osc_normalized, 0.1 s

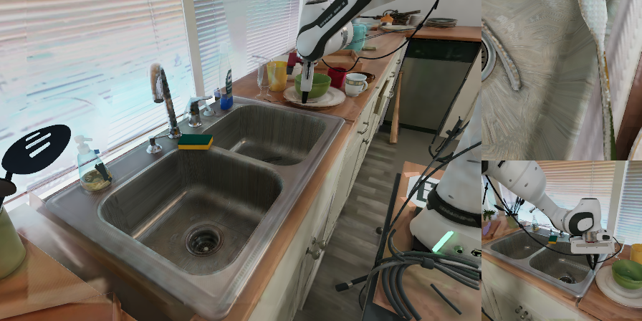R 508 -289 51, 6 -12 -99, 32 -94 13, 4. Camera 199 654 445, 45 -68 -58, -85 -53 -3

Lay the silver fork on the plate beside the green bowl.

[-0.050, -0.072, 0.009, 0.005, 0.006, -0.109, 1.00]
